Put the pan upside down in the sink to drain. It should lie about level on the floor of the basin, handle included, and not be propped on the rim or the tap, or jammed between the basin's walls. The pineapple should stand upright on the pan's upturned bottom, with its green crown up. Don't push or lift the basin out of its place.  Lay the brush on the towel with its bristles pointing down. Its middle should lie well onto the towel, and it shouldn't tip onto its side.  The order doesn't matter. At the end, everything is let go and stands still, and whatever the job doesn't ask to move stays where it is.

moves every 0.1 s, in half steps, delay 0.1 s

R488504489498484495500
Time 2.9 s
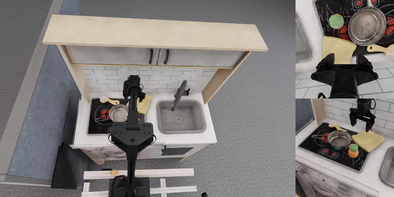C561 R502673343502600504401502513056

R477504480498468487500
R467504473493462484500
R461496476491460488500
R461492479489460487500
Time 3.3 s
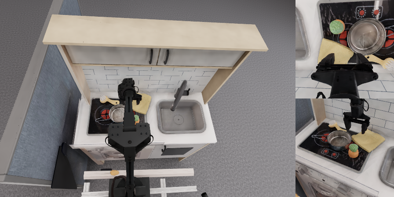C561 R498676339508600500401508494056

R461492479490460485500
R461492483490460485500
R461492483490460485500
R461494483490460485476
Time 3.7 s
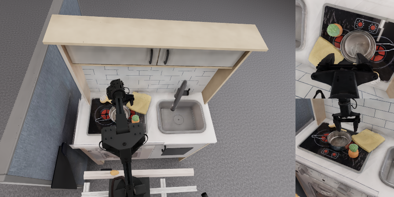C561 R490675334520598496408517464056

R461498483487460486476
R461498483488460484486
R460496485490460485500
R459494487492460486500
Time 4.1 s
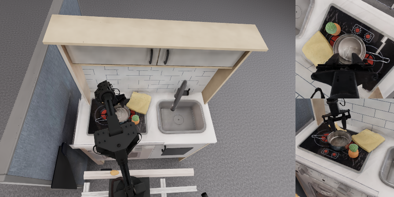C561 R484674331529596496421521443033

R461492488492460486500
R460490489492460486500
R457488490492460486500
R457492488492460486500
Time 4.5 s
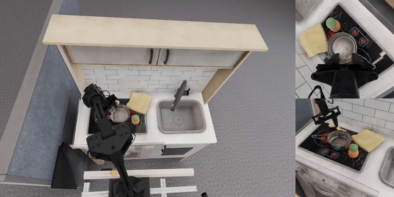C561 R478672328538592498441523423033

R456492489492460486500
R458492486493460484500
R459494487493460484500
R458494486490460485500
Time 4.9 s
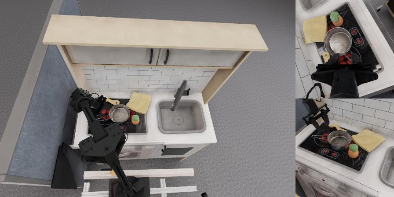C561 R471671325547588504466523409033

R459496484490460485500
R462498486491460484500
R466498488491462484500
R470502488491462484500
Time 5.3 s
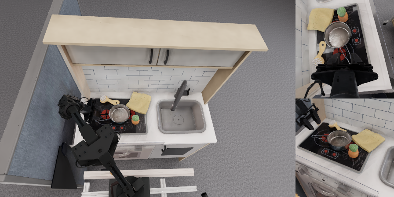C561 R464671322553584511494517402033

R474502488491462484500
R476508489490462485500
R477510492491466488500
R485508494494478490500
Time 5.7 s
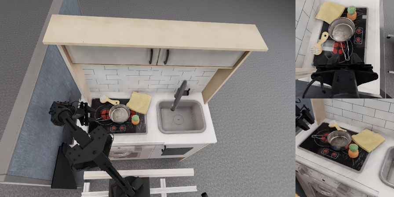C561 R459672320558579521522509403033

R494510499497486494500
R498512504497488496500
R500514504498490495500
R500516504498490495500
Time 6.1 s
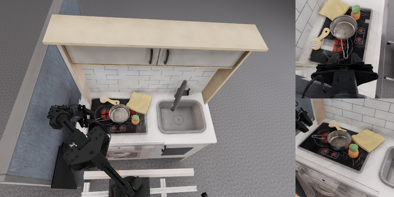C561 R459674320558578524529507405033

R501516503497490496500
R501510503497494496500
R498502504
R498500504
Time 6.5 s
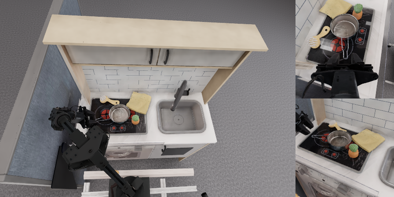C561 R459677320559577524533505406033

R498498504
R498498504
R498498504
hold
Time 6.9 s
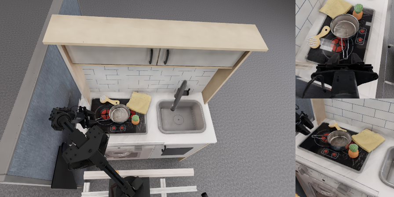C561 R459677320559577525533505406033

hold
R504514505
R512526507
R515530506
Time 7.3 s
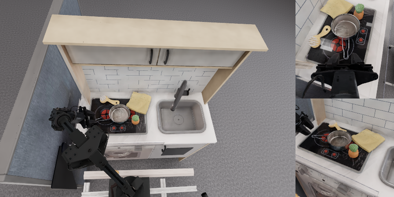C561 R459678320559577526535505406033

R514526503
R510520503
R511518504
R511516504
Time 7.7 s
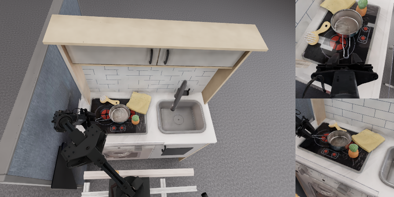C561 R460682320558577527537504407033

R510510503
R510512503
R510514503
R511512501
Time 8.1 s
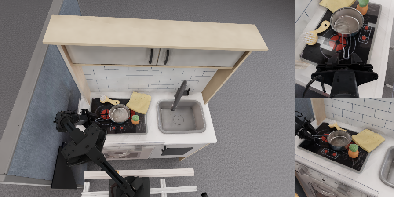C561 R460685321558577527537504407033

R506506501502504501468
R506504501502504501468
R505502503502504501482
R505502503502504501486
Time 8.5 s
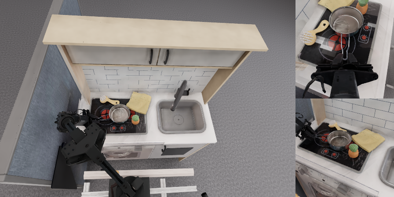C561 R461686321559577527537504407015

R505502503502504501486
R505502503502502501486
R504502502
hold
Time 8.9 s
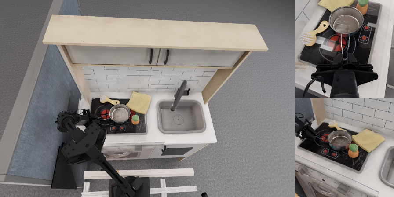C561 R461686321559576527536505407015

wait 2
R493458501496502511490
R484416500492504523490
R480414503491502534490
R480422507495498538490
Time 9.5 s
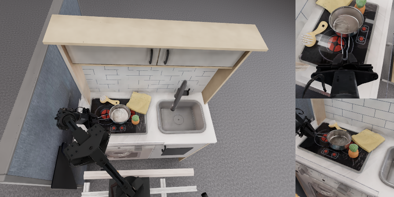C561 R461680320553582521535502406015

R488434505491500541490
R493438505489500540490
R504438505488502539490
R515442501484504537490
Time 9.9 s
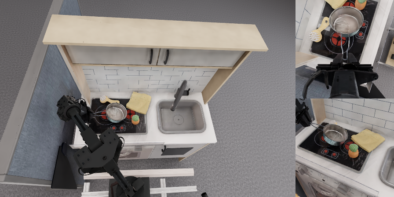C561 R458669320530595512534502406015

R521446503484506537490
R525452505486506538490
R527454506488504539490
R529456505488504539490
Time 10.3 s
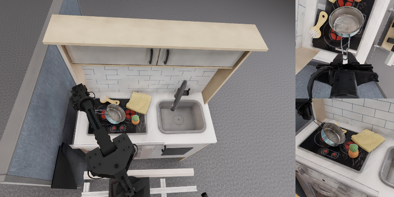C561 R461661320503600500532499405015

R532458504489502537490
R535462503489502537490
R536468501488504539490
R538472502488504539490
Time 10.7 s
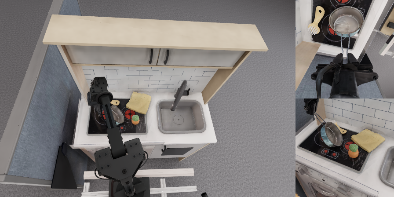C561 R466655321477597490531497405015

R538476502488504539490
R538478502488504539490
R538480502488502539490
R537480504489502540490
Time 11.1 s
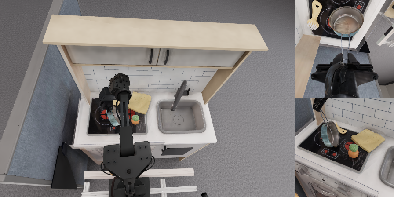C561 R472650321451586483530498404015

R539480508492504539490
R543484510494504540490
R543488510493502542490
R542490511493502542490
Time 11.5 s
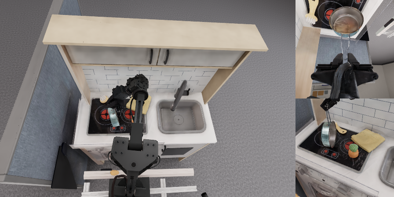C561 R479648322430568478528499404015

R539496512491502541490
R533498511491500541490
R528500511491498541490
R528502511491498541490
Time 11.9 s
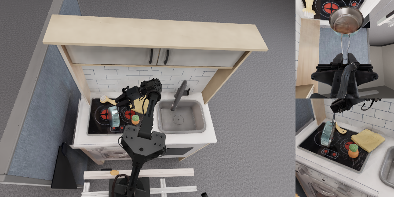C561 R486648324414544474528498404015

R526510510493498542490
R526518510493498542490
R518536505492498527490
R509554500494498515490
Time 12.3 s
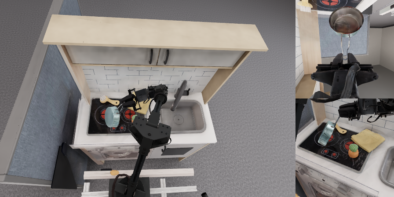C561 R491651326406518472529498404015

R508534502505498491490
R513512509513498473490
R513508509517498461490
R510506508517496461490
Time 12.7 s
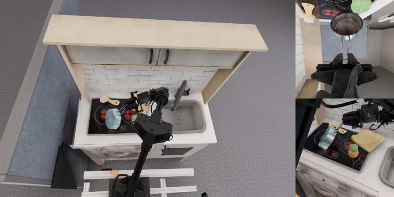C561 R493657326407525472528499404015

R508508507517494461490
R503508506518494460490
R505512503516496459490
R507514499513496459490
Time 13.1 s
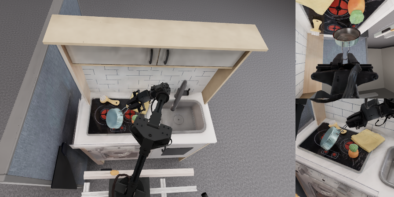C561 R497660328418552476528500404015

R508512502515494460490
R508512502514494462490
R507512504514494462490
R507512504515494460490
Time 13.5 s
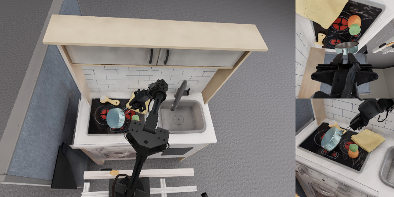C561 R500663329436575482528501404015

R505510503512494461490
R505510503512494461490
R505510503514494462490
R503510504514494462490
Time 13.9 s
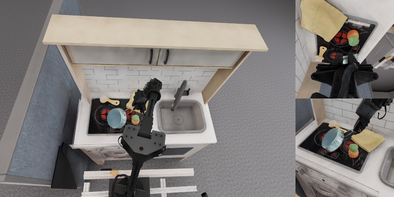C561 R503666330460591489528500404015

R496504503508494477490
R496502500508494482490
R502506501509494475490
R501506503506494476490
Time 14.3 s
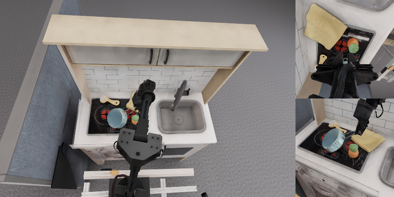C561 R505669330478597495528501404015

R500506504507494474490
R501508503509494471490
R499506502509494475490
R494500499504494489490
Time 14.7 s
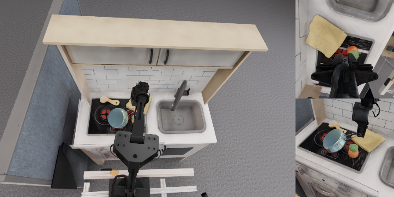C561 R508671331499600501529501404015

R491496500501494498490
R491496500
R492498498
R494496499
R492498498
R494498499
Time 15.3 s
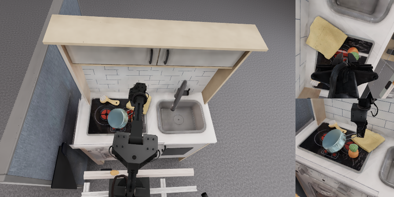C561 R507671331500600501529501404014

R496498500
hold
R512458500497502501490
R526418498495506502490
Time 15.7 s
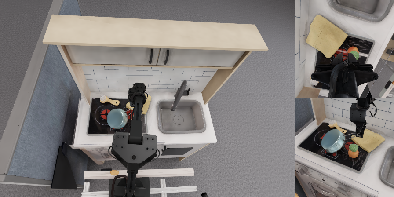C561 R506671329500600496530496405014

R544410495493506501490
R558418486491504500490
R571444482489504499490
R577460485492506498490
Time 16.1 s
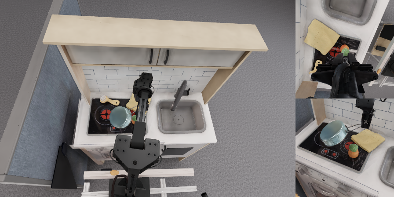C561 R513657328500599489531490405014

R578468486492506498490
R552480492496506498490
R554486493496506498490
R567484491495502497490
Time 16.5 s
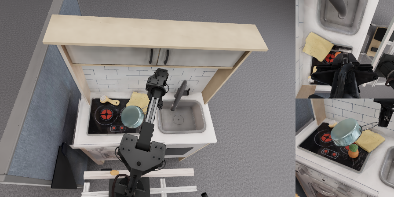C561 R524650326501599486529486405014

R579482489493504496490
R558488491495506497490
R556492490495506497490
R568492489490502497490
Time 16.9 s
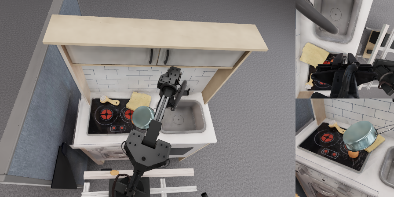C561 R536648324504598482528482406014

R580492487490504497490
R557498488493506501490
R556504490494506499490
R568504489492504498490
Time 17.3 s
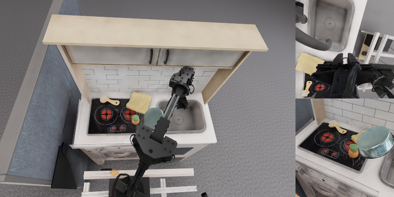C561 R547647323506597477526476407014

R580506487492504498490
R557506488494504499490
R555512491499504497490
R566514493503504495490
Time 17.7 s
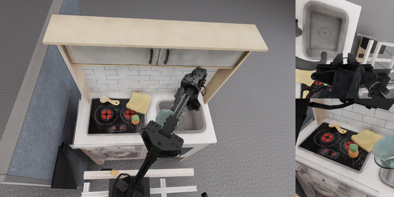C561 R559648322507596473525472407014

R576518494504504493490
R557514492
R555516496505508498490
R565522502511508497490
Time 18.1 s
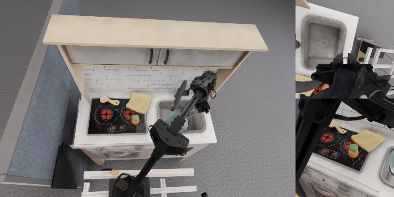C561 R571651322510596475522473406014

R569526504513508498490
R563534510518514501490
R556540519523520504490
R531554526522518510490
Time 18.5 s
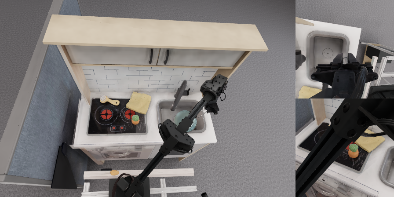C561 R583656325510598485515484402014

R511568526517514514490
R500558521512510511490
R488554521510506510490
R478558524509504512490
